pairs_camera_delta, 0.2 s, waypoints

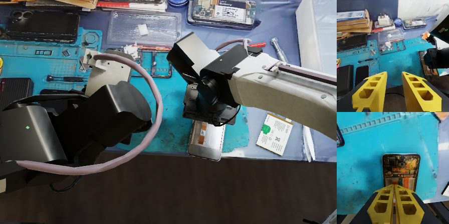R 80 1 724, 0 21 98, 98 20 -5, 0. L -89 -25 579, 14 -40 91, 97 25 -4, 28. Camera 702, 5 -37 -93

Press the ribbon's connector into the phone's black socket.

R: position x=-1 y=-1 z=+5 rotation rx=-3.8 ry=-1.6 rz=-0.1 | L: position x=+0 y=+0 z=+0 rotation rx=+0.0 ry=+0.0 rz=-0.1
